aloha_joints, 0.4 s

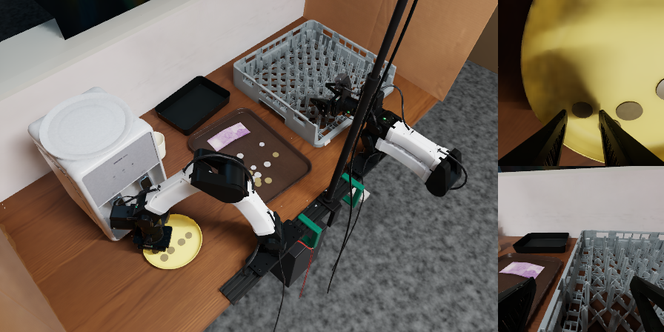R joints -1 1 1 -5 -8 1, 242 -233 188, 99 11 -8, 11 -99 -2, 93. L joints 44 113 69 -42 1 93, 259 506 22, 7 7 -100, -75 -65 -10, 32. Camera -302 672 1134, 42 -42 -80, -70 -71 1
[0.760, 1.973, 1.213, -0.736, 0.012, 1.630, 0.34, -0.013, 0.017, 0.016, -0.081, -0.138, 0.018, 1.00]

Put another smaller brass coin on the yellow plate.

[0.675, 1.752, 1.107, -0.795, 0.000, 1.525, 0.34, -0.013, 0.017, 0.016, -0.081, -0.138, 0.018, 1.00]
